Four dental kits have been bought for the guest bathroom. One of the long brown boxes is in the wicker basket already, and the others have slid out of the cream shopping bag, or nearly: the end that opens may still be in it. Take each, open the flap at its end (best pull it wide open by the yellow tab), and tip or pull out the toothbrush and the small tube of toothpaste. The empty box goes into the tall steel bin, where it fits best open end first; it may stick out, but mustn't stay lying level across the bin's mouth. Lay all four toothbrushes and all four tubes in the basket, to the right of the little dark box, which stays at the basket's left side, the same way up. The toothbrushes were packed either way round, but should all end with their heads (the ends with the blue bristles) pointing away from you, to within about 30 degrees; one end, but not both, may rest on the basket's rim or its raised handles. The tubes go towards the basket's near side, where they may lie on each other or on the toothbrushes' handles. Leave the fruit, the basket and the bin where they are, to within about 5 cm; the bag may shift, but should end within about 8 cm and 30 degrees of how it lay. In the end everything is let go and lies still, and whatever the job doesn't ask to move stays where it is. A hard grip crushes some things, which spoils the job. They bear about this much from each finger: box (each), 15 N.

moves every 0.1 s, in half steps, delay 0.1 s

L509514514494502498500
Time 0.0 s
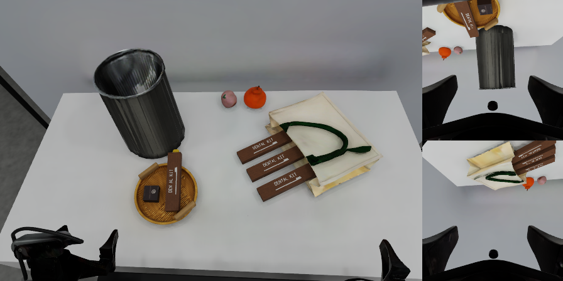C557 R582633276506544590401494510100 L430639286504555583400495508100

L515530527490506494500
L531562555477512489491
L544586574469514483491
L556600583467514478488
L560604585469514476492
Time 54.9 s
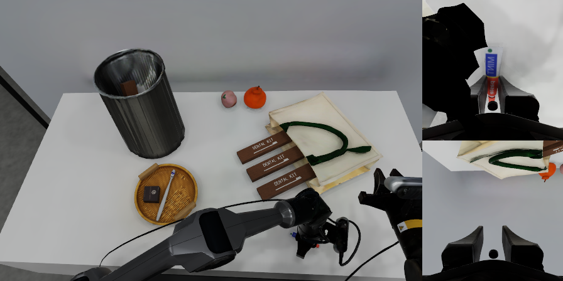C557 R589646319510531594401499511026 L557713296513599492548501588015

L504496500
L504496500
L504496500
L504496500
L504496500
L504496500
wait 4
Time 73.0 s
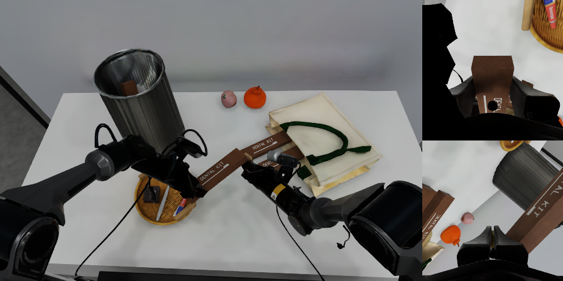C557 R513676343445535576432428484003 L482670321552586498446534576044

hold
R500502500500500500515
R500502500500500500515
R509496488498500500507
R519490473
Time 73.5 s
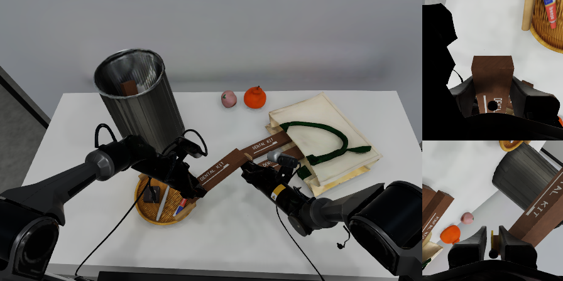C557 R513676342445535576432428484017 L482670321552586498446534576044

R542476452500500498500
R557462439504502496500
R594452449507506480500 L500508502502508502500
R624448466512510463500 L500516504506518504500
R647450477516514451500 L500532508514536507500
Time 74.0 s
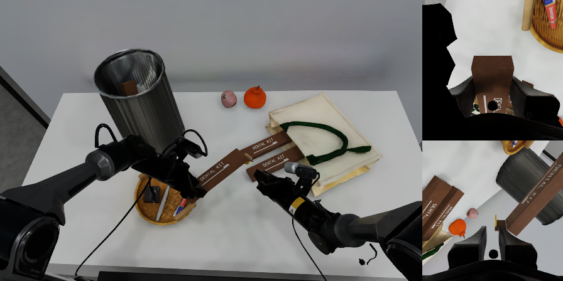C557 R525670332449537577428432485017 L482670321552586498446534577044

R653456476515516447500 L501544514521550511500
R653458474515518445506 L501552516527560513500
R653458472515518445506 L501554516527562513500
R651458469515522445500 L501556516529564513500
R651458467515526445500 L501556518529564513500
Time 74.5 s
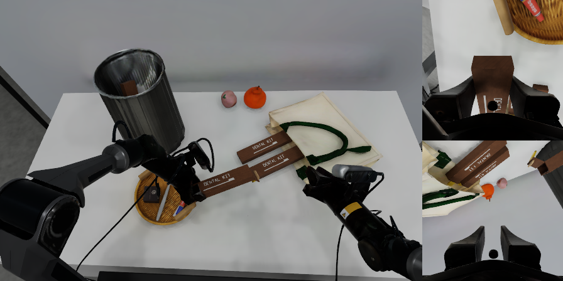C557 R557658327474539588408461490022 L482680323544590492474521594044

R646458465515530445500 L501556516527564513500
R642456465513532447500 L501554518527564513500
R611466471510526457500 L505546524525562515500
R581476476506520468500 L507540528523560515500
R543488486501510480500 L514528537517554517500
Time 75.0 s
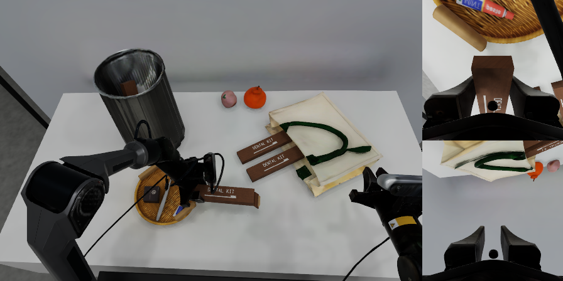C557 R585648321505532595401492508022 L482691326533594491516504599044

R522496493499504488500 L516520545515550519500
R508500498498502494500 L518508541511544523500
R504500498 L516500531511538525500
L515484515514526533500
L514472505516516539500
